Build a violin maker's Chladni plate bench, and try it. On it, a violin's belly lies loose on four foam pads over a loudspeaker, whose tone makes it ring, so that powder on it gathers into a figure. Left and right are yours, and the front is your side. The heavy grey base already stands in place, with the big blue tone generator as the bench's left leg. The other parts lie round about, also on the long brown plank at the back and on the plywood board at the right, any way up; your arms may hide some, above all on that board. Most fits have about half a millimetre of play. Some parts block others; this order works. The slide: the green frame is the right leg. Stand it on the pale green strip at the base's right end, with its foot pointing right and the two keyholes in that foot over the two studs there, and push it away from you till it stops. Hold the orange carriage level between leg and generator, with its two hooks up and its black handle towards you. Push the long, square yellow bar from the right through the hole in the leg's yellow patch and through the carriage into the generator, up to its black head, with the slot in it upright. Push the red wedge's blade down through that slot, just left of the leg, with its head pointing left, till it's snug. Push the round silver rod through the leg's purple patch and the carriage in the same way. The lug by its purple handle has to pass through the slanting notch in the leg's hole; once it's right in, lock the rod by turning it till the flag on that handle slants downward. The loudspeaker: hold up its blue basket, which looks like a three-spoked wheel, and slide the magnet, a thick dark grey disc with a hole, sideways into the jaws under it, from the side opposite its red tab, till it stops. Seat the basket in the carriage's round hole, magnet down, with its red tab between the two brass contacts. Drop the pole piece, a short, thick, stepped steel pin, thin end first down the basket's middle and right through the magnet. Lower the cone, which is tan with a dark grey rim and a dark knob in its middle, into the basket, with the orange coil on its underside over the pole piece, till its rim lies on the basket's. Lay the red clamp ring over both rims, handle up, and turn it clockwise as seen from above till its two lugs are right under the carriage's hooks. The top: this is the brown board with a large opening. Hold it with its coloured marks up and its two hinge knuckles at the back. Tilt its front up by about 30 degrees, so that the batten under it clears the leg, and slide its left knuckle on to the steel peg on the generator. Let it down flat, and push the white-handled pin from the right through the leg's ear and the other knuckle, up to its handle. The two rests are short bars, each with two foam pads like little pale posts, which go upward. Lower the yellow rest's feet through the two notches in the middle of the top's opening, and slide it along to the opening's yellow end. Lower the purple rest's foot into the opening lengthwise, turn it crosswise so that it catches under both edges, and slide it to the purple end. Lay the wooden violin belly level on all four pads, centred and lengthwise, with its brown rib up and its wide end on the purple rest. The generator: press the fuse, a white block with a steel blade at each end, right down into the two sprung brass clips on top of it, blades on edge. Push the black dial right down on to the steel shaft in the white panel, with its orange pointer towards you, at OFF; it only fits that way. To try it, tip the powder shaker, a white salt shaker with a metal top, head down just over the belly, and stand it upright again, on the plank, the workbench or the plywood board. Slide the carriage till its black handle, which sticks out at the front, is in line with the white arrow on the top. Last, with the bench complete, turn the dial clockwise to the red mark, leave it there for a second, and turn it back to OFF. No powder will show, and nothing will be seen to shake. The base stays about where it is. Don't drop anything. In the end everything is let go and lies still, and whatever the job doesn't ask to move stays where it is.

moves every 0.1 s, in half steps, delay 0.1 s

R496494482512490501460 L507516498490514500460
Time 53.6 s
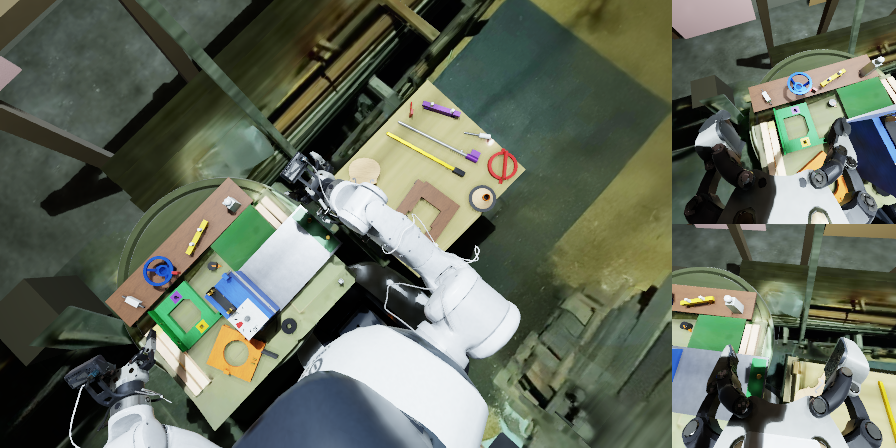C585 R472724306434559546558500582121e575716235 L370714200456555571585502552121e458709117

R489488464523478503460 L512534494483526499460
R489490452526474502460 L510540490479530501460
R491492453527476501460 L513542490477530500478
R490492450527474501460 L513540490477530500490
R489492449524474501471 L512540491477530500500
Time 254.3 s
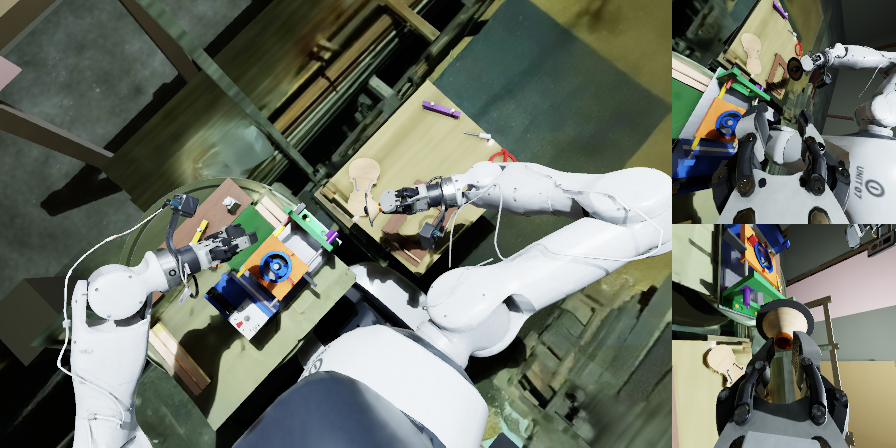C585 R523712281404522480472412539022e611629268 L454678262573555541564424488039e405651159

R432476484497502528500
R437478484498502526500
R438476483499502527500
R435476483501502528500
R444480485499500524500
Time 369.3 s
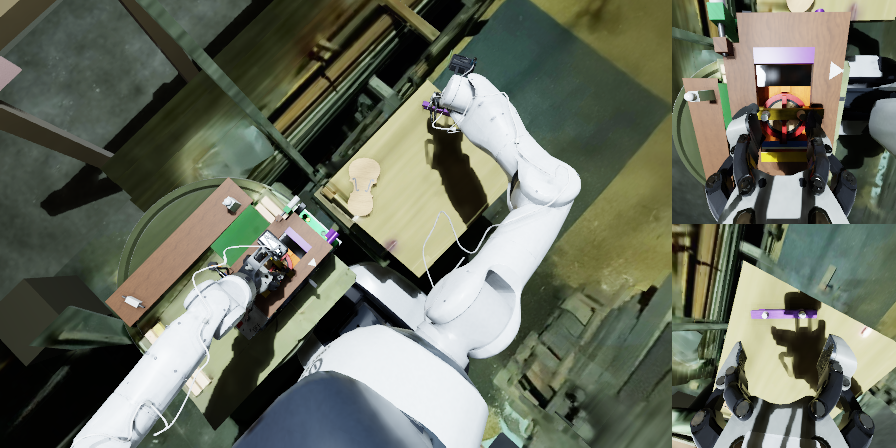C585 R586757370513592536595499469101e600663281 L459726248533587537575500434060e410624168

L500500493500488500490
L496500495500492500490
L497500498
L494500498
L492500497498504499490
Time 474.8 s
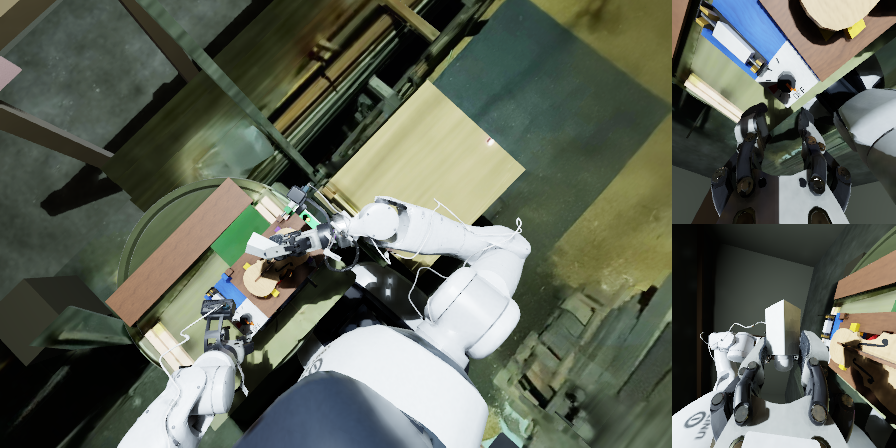C585 R460685252404501472499600504043e594703249 L438718201498599516600501506040e411606137

R500498503413502476490
R500496503411502478490e463542427
R500494503411502478490e457542422
R501494506411504478490
R501496506411504478490
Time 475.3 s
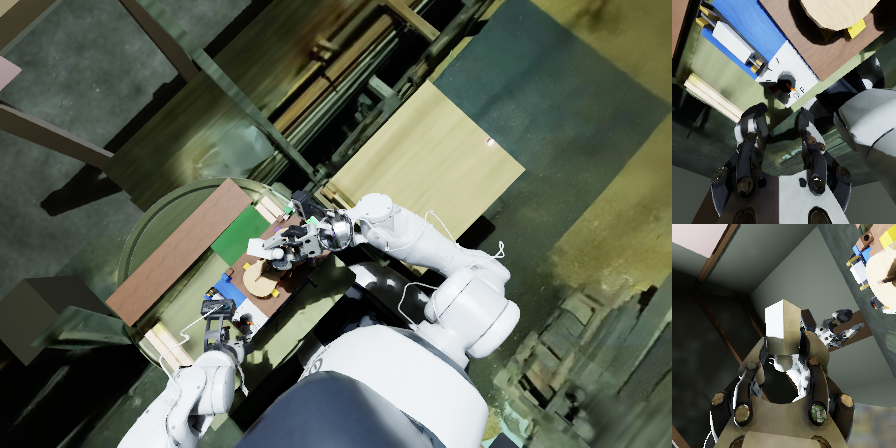C585 R460685251404502472522568430043e586711235 L438718201498599516600501506040e411606137

R499492504411504478490e454520438
R499490504413504479490e503498500
R502500501407500474490
R479506514438498473490 L511500508503504492460
R457510533475498476490e481498594 L522498514508508483460
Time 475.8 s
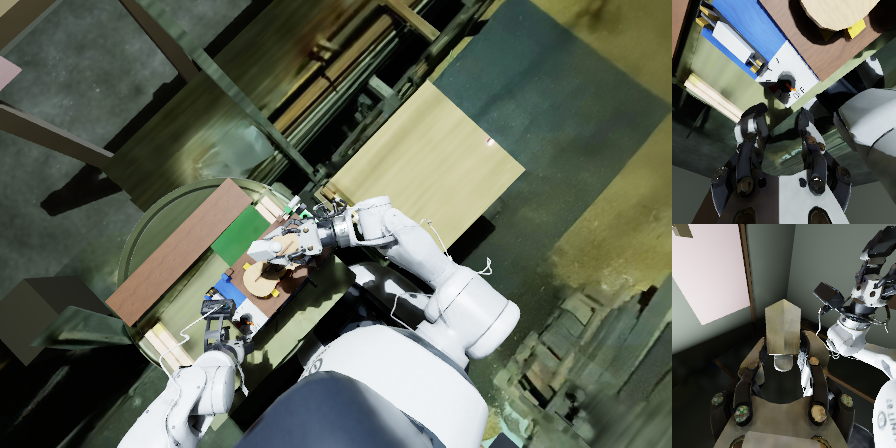C585 R458684254403502474526500403043e579714230 L439718202500599516600499504027e410607136

R448500546502500484490e462498599 L523498520512508481474
R468500529506500492490 L513500512508504489494
R467498530504502491490 L516502509507506488500
R454508540504502485490 L525502514511510483500
R445504549505502484490 L525502517513508482500
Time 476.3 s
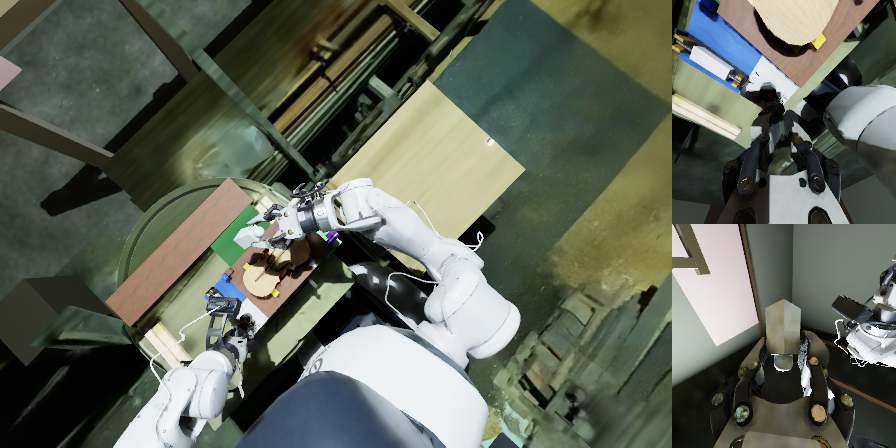C585 R448686264404515475525499403043e571714247 L445717206516596525599485495000e409610133

R464502531502502491490 L514502508507504490500
R465504529504500491490 L518504509507506490500
R455518536504500485490 L529506515512510487500
R446518547505502484490 L532506514515510484500e487534488
R467508527503502490490 L520504507508506489500e491526488
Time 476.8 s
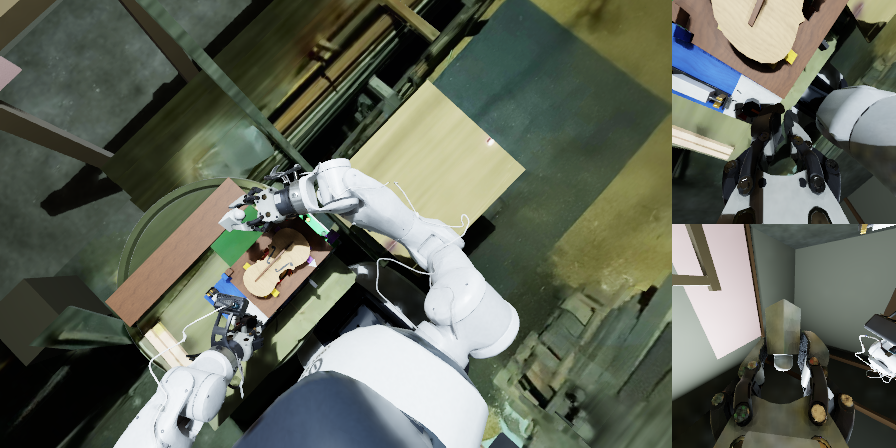C585 R438690272407527476524499403043e560711258 L451718209528591532596476486000e407614131

R466514525503502490490 L523506510510506493500
R456530532504502485490 L533508515517510491500
R450534540505502481490 L543512510517512488500
R469516524501502488490 L525510504509506492500
R471522521503502490490 L528512503509506494500
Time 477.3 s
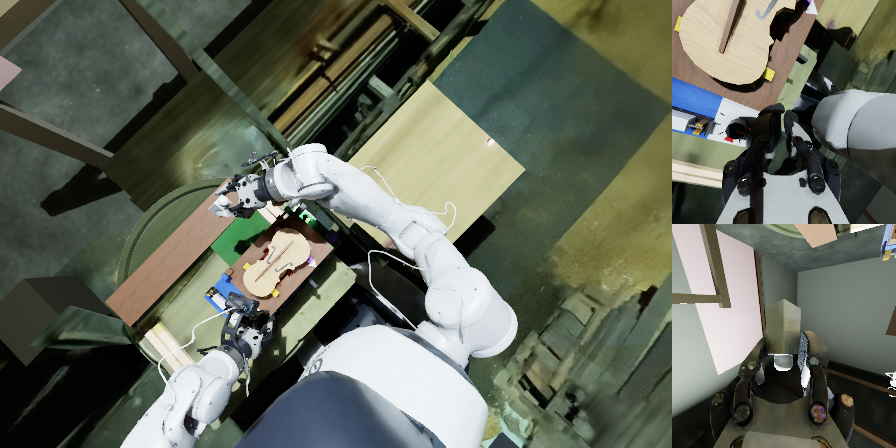C585 R428696281411540479522499402043e548707265 L459720212538583540592470475000e405620130

R463542525505502484490 L536516509518508496500
R457548530503502480490 L546520505519510495500e490538507
R472526517501500488490 L531514499509508494500e493528502
R476530515503500490490 L529514502511506496500
R471550518504502485490 L533518510520506500500
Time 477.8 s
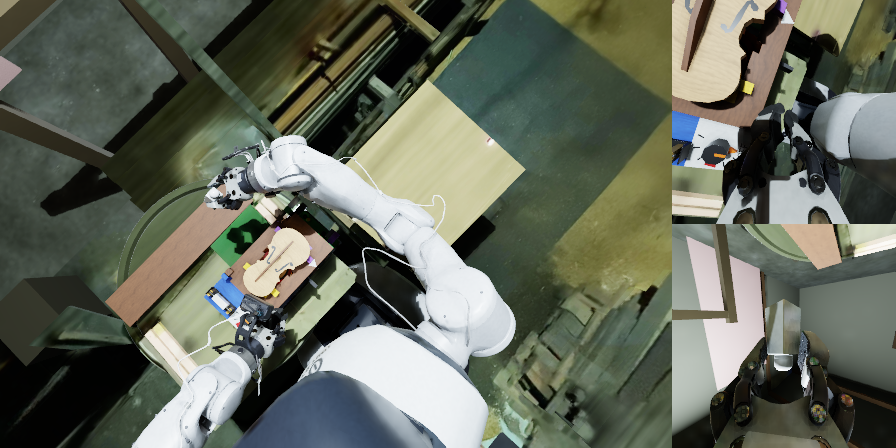C585 R421705286416552482520499402043e540703268 L466722214544576548589471465000e403626132

R467560520505502481490 L542526504521508499500
R477534510501500488490 L531518499511506498500
R482536507501500488490 L526520499512504501500
R482556511504502485490 L528522506519504505500
R480570510503502482490 L537530501520506503500
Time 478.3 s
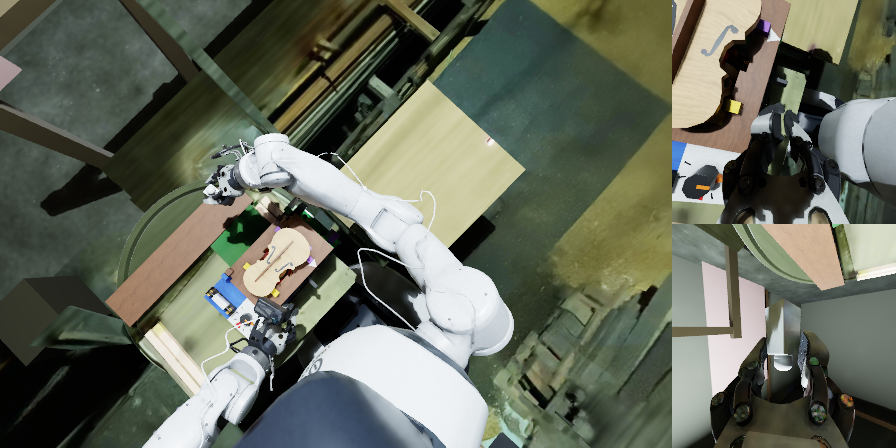C585 R415720291425565485518499402043e532700269 L473727217544567560588482455000e402633137

R485540503500500490490 L524520498512504501500
R489540502502500491490 L518522499510502503500
R489556504504502488490 L520524507518502506500
R489572502503502482490 L526532502521504506500e500556520
R491542498500500490490 L517522501512502504500e501540508
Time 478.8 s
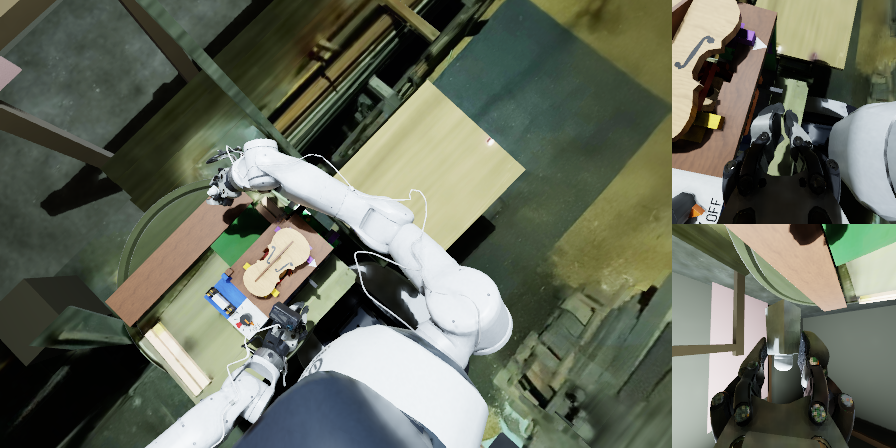C585 R412735293434574488517500401043e527698269 L479732219544558569586495450000e401642142

R492540497500500493490 L512524501510500503500
R496558499503500492490 L512524511520500507500
R498570493503500490490 L514532508521500509500
R500570493500500493490 L510534510522500507500
R499562492 L503532512521498506500
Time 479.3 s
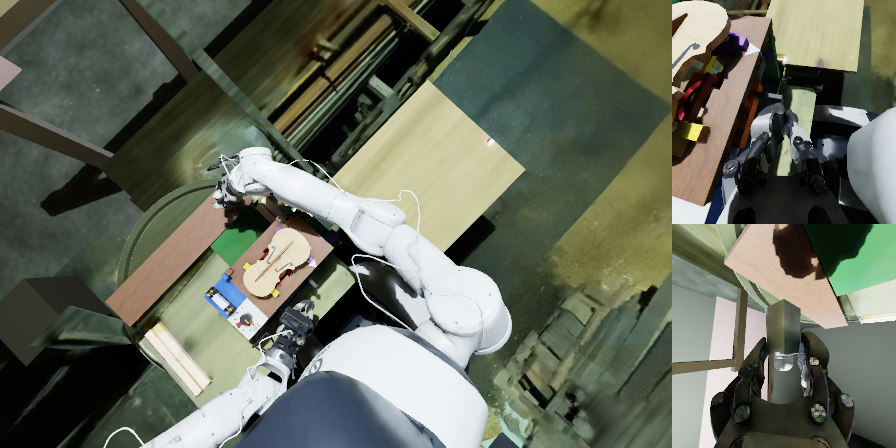C585 R411749293439579490517500401043e523696267 L481738222540547579587509451000e402653146

R502556494 L500530510518498506500
R500536493 L504520505512500504500
R500528493 L496520509513500502500
R500526493 L491518516516498502500
R500528493 L489520514514498505500
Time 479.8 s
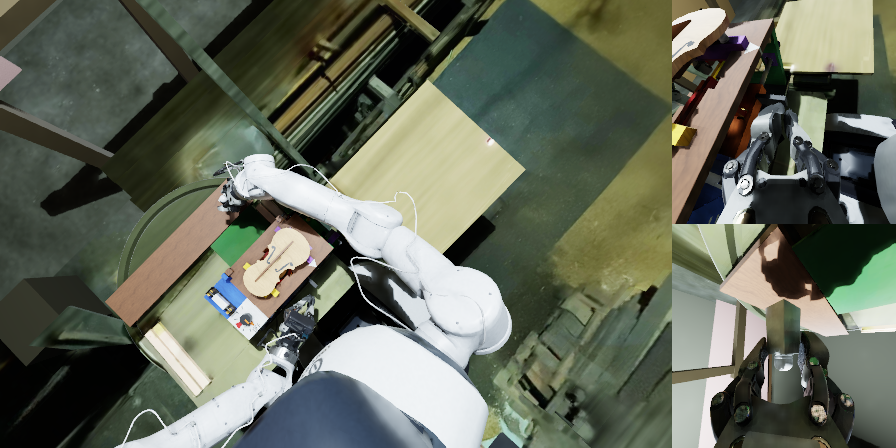C585 R412759293439579490517500401043e521696266 L480743225537537585587519454000e405663148

R499524494 L494514511512500504500e510532487
R499518494 L496512509510498503500e508528483
R498510496 L492512507507496500500
R498510496e496504489 L498506503
R498512496
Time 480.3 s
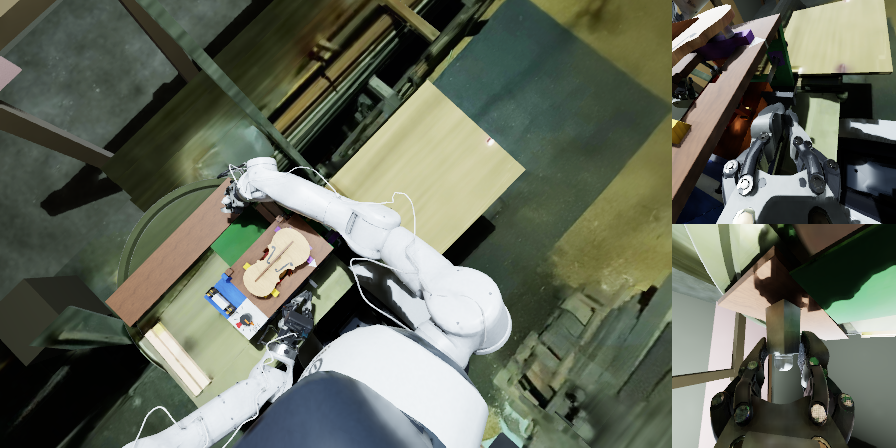C585 R412763292440579490517501402043e520696265 L478746227535531588587524457000e406668146

R498512493
R499512494
R498508496
R498502496
R498502496
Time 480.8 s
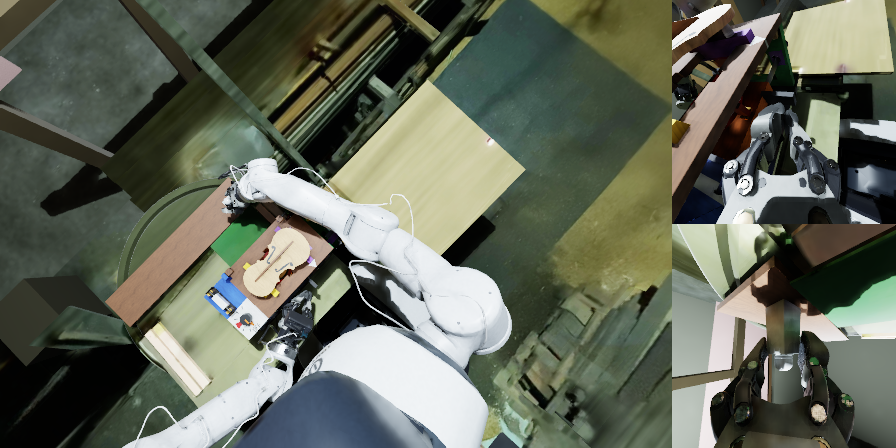C585 R412765292439579490517500401043e519696264 L478746227535530588587524457000e407669146

R498502496
R498502496
R498502496
R499502494
R499502494
R498500496
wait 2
R500502497
R500502497
R500502497500500500524
R500502497500500500524
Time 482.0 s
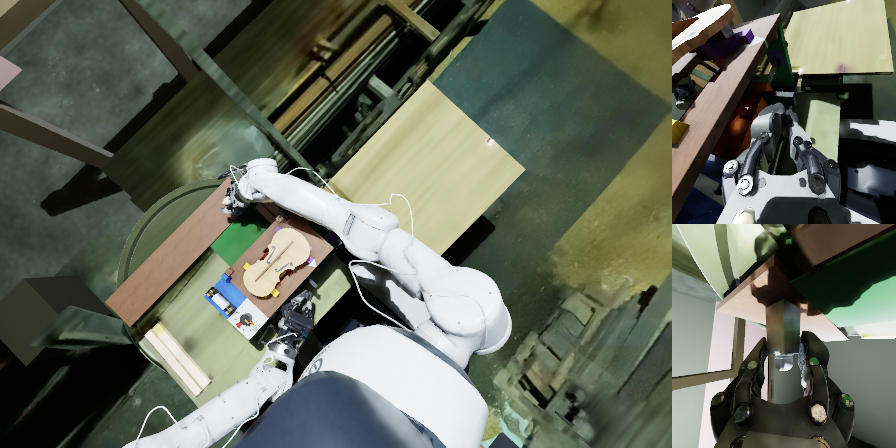C585 R412765292439579490517500401044e519696264 L478746227536530588587524457000e407669146

R500500497500500500520
R500500497500500500505
hold
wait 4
R517476501
R535454504
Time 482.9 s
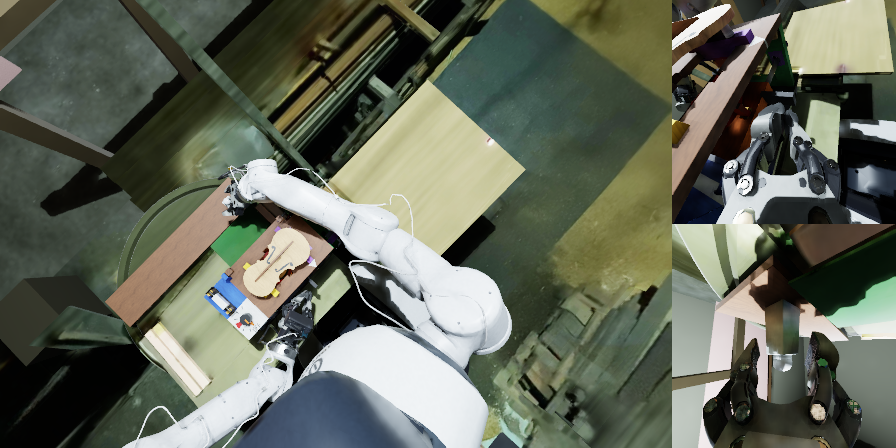C585 R413764291440579489517500402065e522698264 L478746227536530588587524457000e407669147

R542444514 L507500508
R543444513 L513500515
R538440519 L515500519
R535440527 L515500519
R520460523 L509500512e504510495
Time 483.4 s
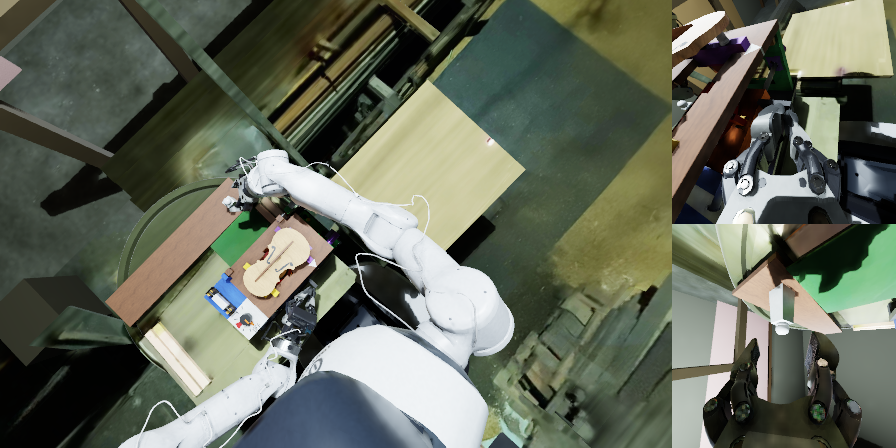C585 R423749295440579489517499401065e532702266 L482745230536530588587524456000e408670149

R515460527 L509502512e503512492
R520452530 L509502514
R513456532 L510500513
R510460530 L510500510
R512462524 L509502512
